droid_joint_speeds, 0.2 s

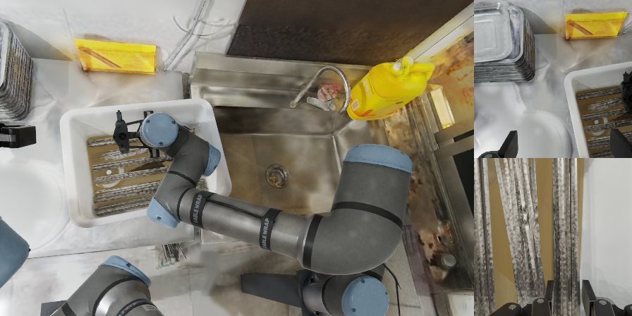R joints -29 -127 -90 -41 74 -39, 527 172 38, 34 5 -94, 93 13 35, 30. L joints -45 -54 -110 -86 71 42, 375 424 416, 47 0 -88, -1 -100 -1, 88. Camera 146 196 955, 30 -30 -91, -10 -95 28

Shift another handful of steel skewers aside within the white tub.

[0.03, 0.12, 0.00, -0.16, 0.03, 0.03, 0.53, 0.00, 0.00, 0.00, 0.00, 0.00, 0.00, 0.00]
